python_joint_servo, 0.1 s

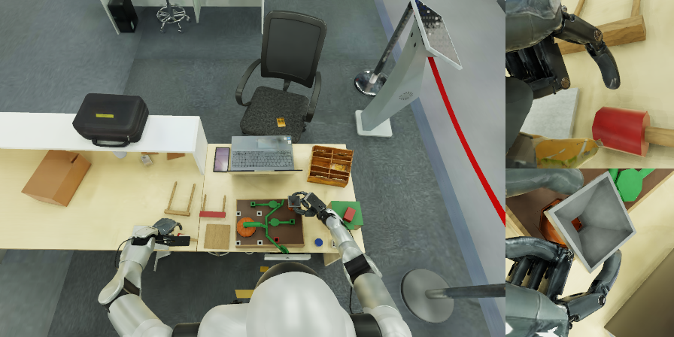R joints -46 -13 34 -36 -6 14 -19, 498 -156 121, 7 95 -31, 100 -8 0, 54, tips 25 103 129, 19 164 137, 2 107 74, -20 110 78, -39 109 74. L joints -42 44 -51 -54 -30 -15 -24, 389 401 40, -24 -14 -96, -96 16 22, 47, tips 55 -105 119, 61 -159 129, 28 -105 68, 7 -114 72, -12 -119 68. Camera 79 48 1291, 46 -1 -89, -4 -100 -1
right.servo_j([-0.796, -0.230, 0.587, -0.629, -0.101, 0.240, -0.338])
right.gripper.move(0.054)
right.move_thumb(0.025, 0.103, 0.129)
right.move_index(0.019, 0.164, 0.137)
right.move_middle(0.002, 0.107, 0.074)
right.move_ring(-0.020, 0.110, 0.078)
right.move_little(-0.039, 0.109, 0.074)
left.servo_j([-0.736, 0.763, -0.895, -0.946, -0.523, -0.265, -0.417])
left.gripper.move(0.047)
left.move_thumb(0.055, -0.105, 0.119)
left.move_index(0.061, -0.159, 0.129)
left.move_middle(0.028, -0.105, 0.068)
left.move_ring(0.007, -0.114, 0.072)
left.move_little(-0.012, -0.119, 0.068)

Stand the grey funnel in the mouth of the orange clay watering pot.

right.servo_j([-0.795, -0.228, 0.590, -0.624, -0.095, 0.236, -0.337])
right.gripper.move(0.078)
right.move_thumb(0.023, 0.094, 0.133)
right.move_index(0.019, 0.171, 0.137)
left.gripper.move(0.052)
left.move_index(0.061, -0.158, 0.129)
